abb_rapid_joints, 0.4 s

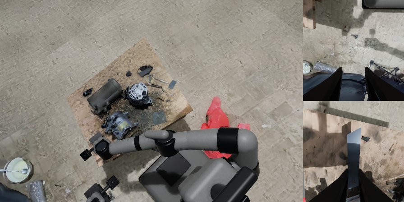R joints -50 -42 -66 -22 -11 51 -45, 469 229 64, 17 9 -98, 99 -2 17, 16. L joints -74 100 -91 -124 -4 14 -56, 259 361 159, 1 0 -100, -100 -1 -1, 37. Camera 196 99 1160, 23 -21 -95, -68 -73 0
T_ROB_R: MoveAbsJ [-49.6,-41.8,-66.0,-22.3,-10.9,51.1,-45.0], vmax, fine, tool0;
T_ROB_R: g_MoveTo 16.1;
T_ROB_L: MoveAbsJ [-73.9,99.5,-90.5,-123.9,-3.5,14.2,-56.3], vmax, fine, tool0;
T_ROB_L: g_MoveTo 36.6;

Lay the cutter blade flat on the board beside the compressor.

T_ROB_R: MoveAbsJ [-39.1,-41.5,-55.1,-25.4,-31.6,51.1,-48.2], vmax, fine, tool0;
T_ROB_R: g_MoveTo 11.0;
T_ROB_L: g_MoveTo 37.6;
